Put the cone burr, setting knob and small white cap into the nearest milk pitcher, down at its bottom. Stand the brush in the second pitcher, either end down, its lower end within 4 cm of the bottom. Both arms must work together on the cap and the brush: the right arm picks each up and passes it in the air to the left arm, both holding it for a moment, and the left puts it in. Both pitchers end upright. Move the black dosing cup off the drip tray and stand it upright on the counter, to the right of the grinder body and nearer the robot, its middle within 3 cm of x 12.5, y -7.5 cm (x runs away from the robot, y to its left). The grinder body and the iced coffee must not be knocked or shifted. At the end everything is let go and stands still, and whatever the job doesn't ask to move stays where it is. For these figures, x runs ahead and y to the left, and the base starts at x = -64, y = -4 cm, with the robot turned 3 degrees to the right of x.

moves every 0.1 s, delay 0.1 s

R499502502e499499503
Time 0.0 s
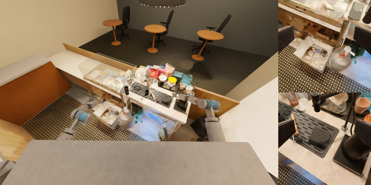C552 R595683391498567575600502502092e601637248 L400693383499564576600502500092e393639236 E500550

R501511504496499499500e498498511
R499518508492498499500e496494524
R495522512490498500500e494491533
R491523514488497500500e493486541
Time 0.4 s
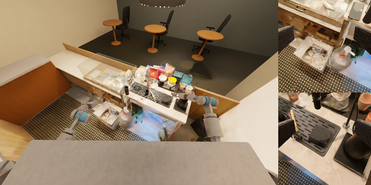C552 R593689395496573568600502504092e600634257 L400693383499565576600502500092e393639236 E500550

R487522514486495500500e492481546
R483518512485494500500e491476549
R479510509485493500500e490471550
R476505503485492500500e490467546
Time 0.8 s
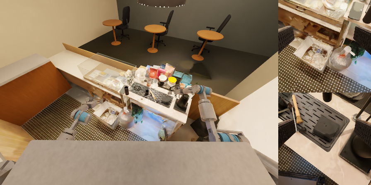C552 R586696400490586550599504513092e597624277 L399693383499565576600502500092e393639236 E500550

R475498500486491500500e491464544
R477493496487491500500e491464538
R480490493488492500500e492465532
R483489491490493500500e493470525
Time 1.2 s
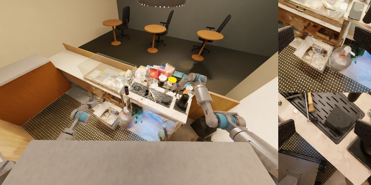C552 R576694400485593532597508523092e594611292 L399693383499565576600502500092e393639236 E500550

R487491491492494500500e495477518
R493496493495497500500e497487510
R498500497e499497502
R501503497
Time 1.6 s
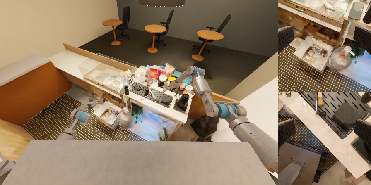C552 R572690398482596522595511529092e592602300 L399693383499565576600502500092e393639236 E500550

R501504497
R501504497
R501504498
R501503498
R501502498
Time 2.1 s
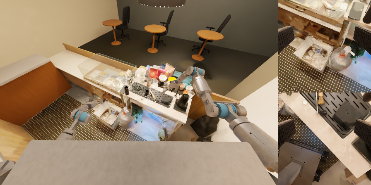C552 R571690397482596522595511529092e592601300 L399693383499565576600502500092e393639236 E500550

R500502499
hold
hold
hold
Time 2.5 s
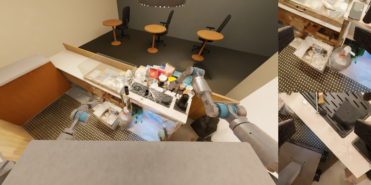C552 R571691397482596522595511529092e592602300 L399693383499565576600502500092e393639236 E500550

B505501502
B510503503
B514504503
B517506504
B518507504
B518507504
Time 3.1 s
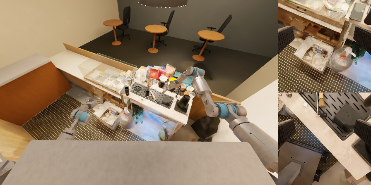C551 R570691402482596521595511531092e592602306 L398694385497565576600502501092e395640239 E500550

B518507504
B519507504
B519506504
B519506504
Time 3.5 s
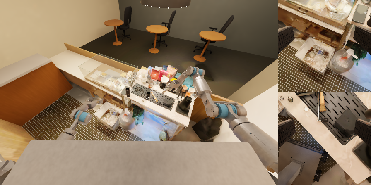C552 R571695401482596521595511530092e593606304 L400697385498565576600502501092e395643238 E500550

B519506504
B518507504
B518507504
B518507504
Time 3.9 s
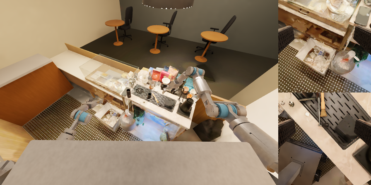C551 R570690405482596522595511530092e591601308 L398693390498565576600502500092e393638243 E500550

B518507504
B519507504
B519506504
B519506504
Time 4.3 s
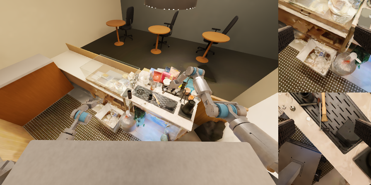C552 R579693403482596522595511528092e599604306 L407696389499565576600502499092e400642243 E500550

B519506504
B518507504
B518507504
B518507504
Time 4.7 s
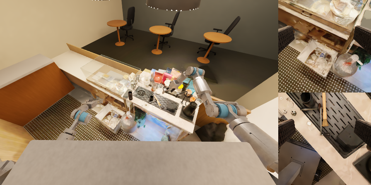C551 R571692404482596522595511529092e592603307 L399695389498565576600502500092e394640242 E500550

B518507504
B519506504
B519506504
B519506504
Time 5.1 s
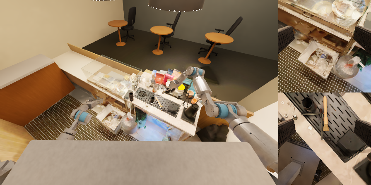C552 R569688400482596521595511531092e592599303 L398691382497565576600502502092e394637235 E500550

B519507504
B519507504
B518507504
B518507504
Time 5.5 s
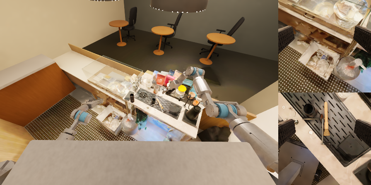C551 R568696405482596521595511531092e590607309 L396698388497565576600502502092e393644241 E500550

B518507504
B518506504
B519506504
B519506504
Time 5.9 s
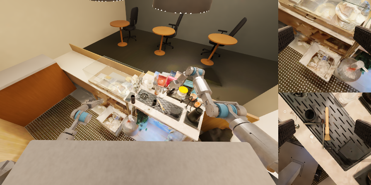C552 R567690399482596521594511531092e589601303 L395693381497565576600502502092e392639234 E500550

B519507504
B514505503
B509504502
B505502501
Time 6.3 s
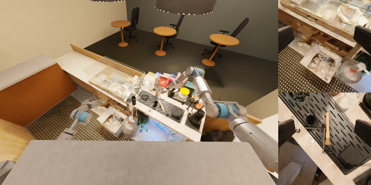C551 R572691402482596521595511530092e593602305 L400694385498565576600502501092e396639238 E500550

hold
hold
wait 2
L507502501499500498500e502500503
L529505505496500494500e507500514
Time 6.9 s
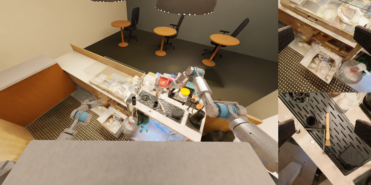C552 R570692399482596521594511531092e593603303 L399695381497565576600502502092e397641237 E500550

L558507510493500489500e514500529
L584504512489500486500e520497542
L602496510486501486500e526493553
L612487503485503488500e531487558
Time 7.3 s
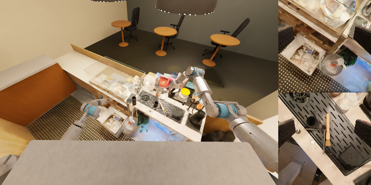C552 R570692399482596521594511531092e593603303 L427698384509574567599485504092e403639249 E500550

L612475497485504492500e534479561
L603465490485504497500e535471564
L588456483486503502500e536464561
L567452480489502507500e536458555
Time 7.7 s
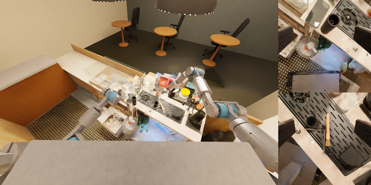C552 R570692399482596521594511531092e593603303 L473687381519586547597476505092e417630274 E500550

L545451481494501511500e533457545
L525453484497499514500e529458537
L513458488499498512500e525462528
L505466493501498510500e517471519
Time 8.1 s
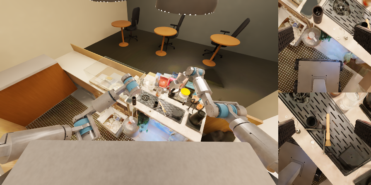C552 R570692399482596521594511531092e593603303 L491665372502592539600494508092e431612293 E500550

L501479496501499506500e511482511
L500492499e504493504
hold
hold
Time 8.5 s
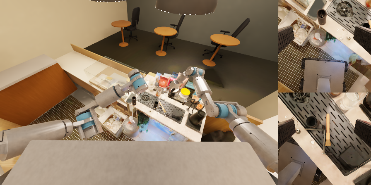C552 R570692399482596521594511531092e593603303 L491660372497592539600500509092e434606297 E500550

hold
hold
R500506499500500500460 L500500500500500500460
R500512499500500500460 L500500500500500500460
R500514499500500500460 L501500500500500500460
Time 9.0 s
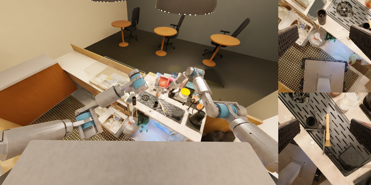C552 R571694399482596521594511531071e593603303 L491660372497592539600500509072e434606297 E500550

R500508499500500500468 L501500500500500500478e494493508
R500508500500499500484 L500500500500500500494e493493509
R500512500500499500495
R500513500
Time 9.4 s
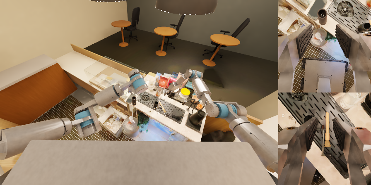C552 R571699399482596521594511532028e593603303 L491660372496592539600500509039e433604298 E500550

R500513500
R499513500
R499514499
R500508500 Le496495506
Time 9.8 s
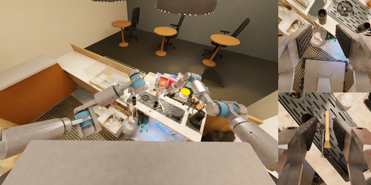C552 R571705399482596521594511532028e593601304 L491660371496592539600500509039e433604299 E500550

R500508500 Le496494506
R500512500
R500513500
R499513500
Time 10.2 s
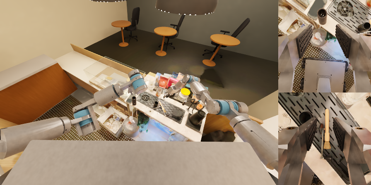C552 R571710398482596521594511532028e593599305 L491660371496592539600500509039e431604300 E500550

R499513500e498490510
R500513499
R500513501
R500513499
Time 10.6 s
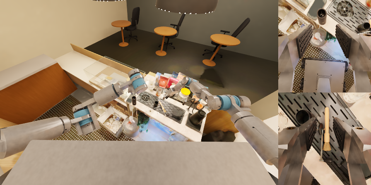C552 R570714398482596521594511532028e592595308 L491659372496592539600500509039e431603300 E500550

R499514500e497520499
R500514499499500499500 L500498500
R500516499 L500498500
R499516499 L500497500e499502509
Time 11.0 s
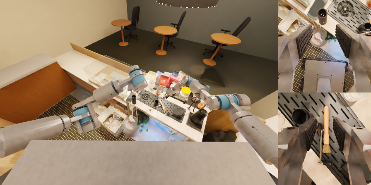C551 R569714400483596521595510530028e589595310 L489654375497592539600500508039e429601306 E500550

R499515499 L500495500e499500510
R499513499e497515500 L500493500
R500513501 L500495500
R500512500 L500494499
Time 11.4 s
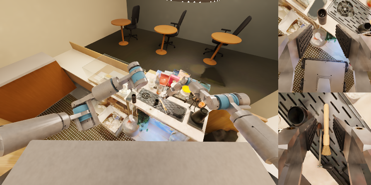C551 R566717401483596521595510531028e586597311 L487652376497592539600500508039e427601308 E500550

R499513500e496518500 L500496500
R499511500e495516499 L500495500
R500511500 L500496500e498499509
R500509500 L500494499e498495509
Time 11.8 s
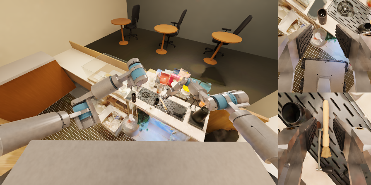C552 R574717400483596521595510531028e593597310 L496646374497592539600500508039e436597308 E500550

R499509500499499500500 L500497500
R500506500 L500496500
R500507501 L500497500
R500506500e497506499 L500495500
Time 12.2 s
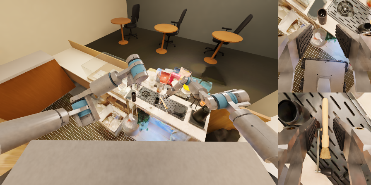C552 R576715398483596520595510531028e594595309 L497642374497592539600500508039e437593310 E500550

R500505500 L500496500e497491504
R500503500 L500495500e497492505
R500504500 L500496500
R499504500e496508498 L500497500
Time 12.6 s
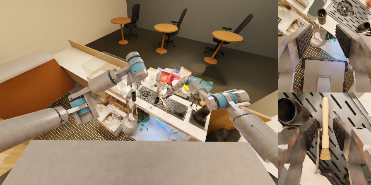C552 R576715398483596520595510531028e594595309 L497640374497592539600500507039e436591311 E500550

R499504500e496508498
R500504500
R500505501
R500504501
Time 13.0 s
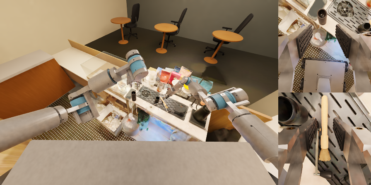C551 R570713400483596520594510532028e588594311 L491635375497592539600500509039e431587312 E500550

R499504500
R500505500 Le498496504
R500503500 Le497494504
R500503500 L500498500
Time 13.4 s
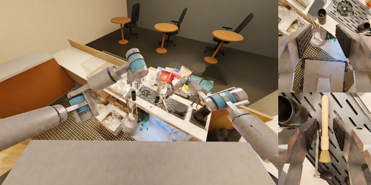C551 R573714401483596520594510531028e591596311 L494635376497592539600500508039e434587314 E500550

R500504500
R500503500
R500503500
Re496497499
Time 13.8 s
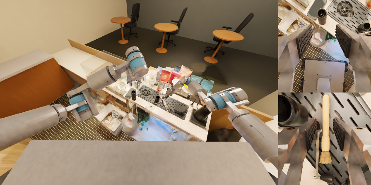C551 R573714401483596520594511532028e591596311 L494634376497592539600500508039e434586314 E500550

hold
hold
hold
hold
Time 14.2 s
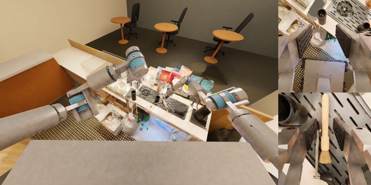C551 R573714401483596520594510531028e591596311 L495634376497592539600500508039e434586314 E500550

hold
R499501502
R499501503
R499501503
R499503503
R499501503
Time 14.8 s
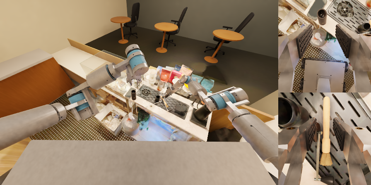C552 R570713399482596520594511532028e589597308 L492633373497592539600500508039e432586311 E500550

R498503503
R498502503 L499496500
R499503503 L500497500
R499501503 L500496500
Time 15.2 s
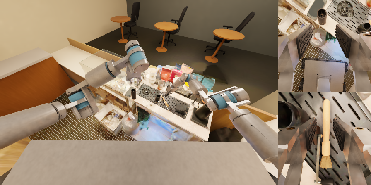C552 R566708401483596520594510532028e587596309 L489628374497592539600500508039e429582313 E500550

R499503504 L500497500
R499502503 L500495499
R498503503 L500496500
R498501503 L500495500
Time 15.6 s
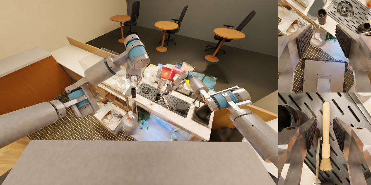C551 R567702404483596520594510532028e590595311 L491622375497592539600500508039e432578315 E500550

R499503504 L500496500
R499501503 L500495499
R500504501 L500496500
R500504501 L500494500
